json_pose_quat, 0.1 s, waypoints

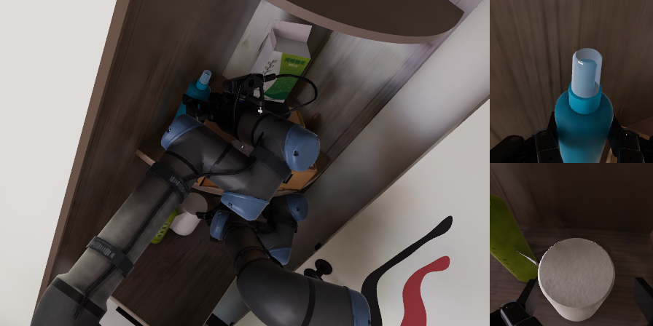R 599 -394 139, 43 55 -71, 78 -63 -1, 88. L 591 -207 614, 79 33 -51, 39 -92 1, 45. Camera -125 197 1415, 51 -44 -74, -22 -90 38
{"right": {"position": [0.599, -0.394, 0.139], "rotation": [0.166, -0.835, -0.400, -0.340], "gripper": 0.088}, "left": {"position": [0.591, -0.207, 0.614], "rotation": [0.096, -0.852, -0.174, -0.484], "gripper": 0.045}}

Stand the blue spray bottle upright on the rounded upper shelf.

{"right": {"position": [0.596, -0.395, 0.140], "rotation": [0.178, -0.821, -0.427, -0.336]}, "left": {"position": [0.594, -0.207, 0.608], "rotation": [0.099, -0.851, -0.179, -0.484], "gripper": 0.007}}
